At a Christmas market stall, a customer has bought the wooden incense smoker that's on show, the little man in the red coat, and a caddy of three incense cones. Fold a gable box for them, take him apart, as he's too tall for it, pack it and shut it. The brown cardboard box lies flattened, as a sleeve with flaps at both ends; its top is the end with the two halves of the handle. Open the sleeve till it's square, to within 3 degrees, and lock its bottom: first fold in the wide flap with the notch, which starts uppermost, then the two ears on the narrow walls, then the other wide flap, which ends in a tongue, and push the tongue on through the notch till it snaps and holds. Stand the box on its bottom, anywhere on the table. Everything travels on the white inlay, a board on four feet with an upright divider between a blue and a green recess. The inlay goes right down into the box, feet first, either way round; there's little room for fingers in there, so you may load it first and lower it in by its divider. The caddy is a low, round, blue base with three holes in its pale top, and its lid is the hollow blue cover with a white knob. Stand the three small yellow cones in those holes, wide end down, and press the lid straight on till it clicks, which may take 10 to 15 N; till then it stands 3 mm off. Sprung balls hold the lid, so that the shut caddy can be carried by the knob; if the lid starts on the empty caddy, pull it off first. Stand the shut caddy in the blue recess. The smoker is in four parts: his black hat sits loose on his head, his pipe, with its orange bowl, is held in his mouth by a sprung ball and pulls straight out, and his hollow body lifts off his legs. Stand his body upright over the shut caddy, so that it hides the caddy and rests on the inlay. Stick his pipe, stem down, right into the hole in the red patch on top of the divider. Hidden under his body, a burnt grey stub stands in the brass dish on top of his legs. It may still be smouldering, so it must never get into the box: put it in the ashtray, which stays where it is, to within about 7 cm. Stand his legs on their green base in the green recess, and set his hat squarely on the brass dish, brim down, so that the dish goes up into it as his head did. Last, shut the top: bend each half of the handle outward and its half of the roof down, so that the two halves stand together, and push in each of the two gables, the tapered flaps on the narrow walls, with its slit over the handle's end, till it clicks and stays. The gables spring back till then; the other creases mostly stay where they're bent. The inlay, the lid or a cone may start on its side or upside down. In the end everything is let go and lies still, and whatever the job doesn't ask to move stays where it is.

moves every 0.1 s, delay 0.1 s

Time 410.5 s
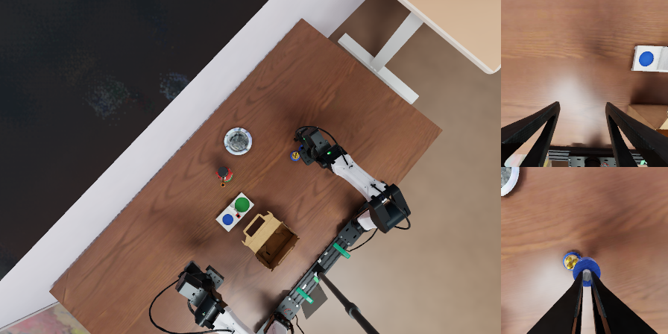C582 R551815315477593527579501561012 L457790195481597515567502574061

R482483496504496503490
R483486497504496503490
R485486498504497503490
R488486501503498503490
